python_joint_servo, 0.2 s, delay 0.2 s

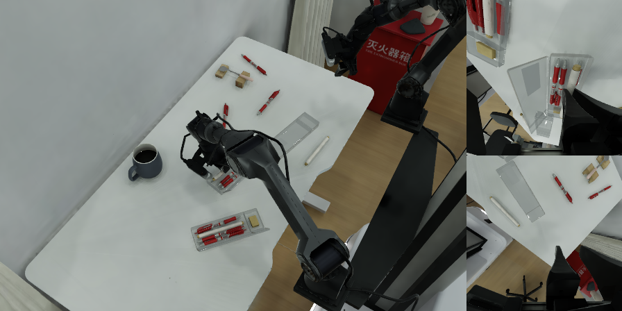R joints -9 79 -28 0 29 -53, 232 -341 216, 25 -4 -97, 67 -71 20, 38. L joints -22 153 -116 -13 66 -96, 402 79 54, -23 -15 -96, 96 -22 -19, 11. Camera -26 742 1232, 30 -50 -82, -86 -51 0
right.servo_j([-0.164, 1.380, -0.495, -0.002, 0.498, -0.923])
right.gripper.move(0.038)
left.servo_j([-0.376, 2.666, -2.031, -0.222, 1.156, -1.670])
left.gripper.move(0.011)

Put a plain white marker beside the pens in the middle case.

left.servo_j([-0.391, 2.670, -2.061, -0.236, 1.191, -1.683])
left.gripper.move(0.000)
